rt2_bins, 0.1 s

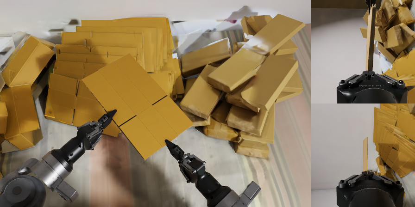R 369 37 276, 59 81 0, -8 5 -100, 2. L 413 195 289, 89 -45 -9, -7 6 -100, 2. Camera 101 6 995, 46 11 -88, 23 -97 0

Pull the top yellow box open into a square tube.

0 128 128 128 128 128 128 255 128 128 127 128 128 128 255
